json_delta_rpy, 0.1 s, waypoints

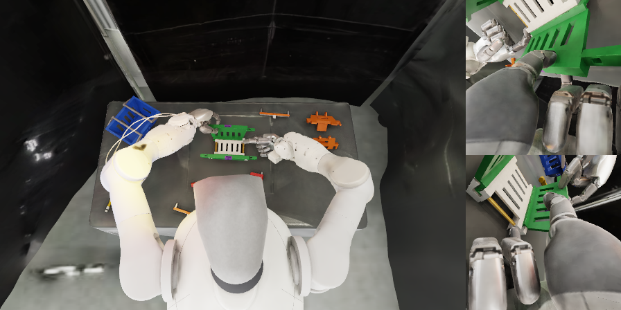R 491 -72 51, -8 98 -21, -32 17 93, 58, tips -55 -61 201, -52 -130 201, -25 -77 96, -5 -80 91, 13 -87 82. L 560 58 87, -11 -50 -86, 99 -4 -10, 14, tips -42 83 193, -42 107 193, -25 77 98, -4 79 93, 14 85 83. Camera 47 2 1210, 32 -1 -95, -3 -100 0

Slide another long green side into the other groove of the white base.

{"right": {"position": {"x": -0.4, "y": 0.4, "z": 0.2}, "rotation": {"roll": -0.4, "pitch": 0.0, "yaw": -0.1}, "grip": 0.63, "thumb": {"thumb_x": 0.1, "thumb_y": -0.3, "thumb_z": 0.0}, "index": {"index_x": 0.3, "index_y": 0.6, "index_z": 0.0}}, "left": {"position": {"x": 0.0, "y": -3.5, "z": 0.0}, "rotation": {"roll": -0.1, "pitch": 0.1, "yaw": -0.1}, "grip": 0.00, "thumb": {"thumb_x": -0.3, "thumb_y": -0.4, "thumb_z": 0.2}, "index": {"index_x": 0.0, "index_y": 0.1, "index_z": 0.0}}}
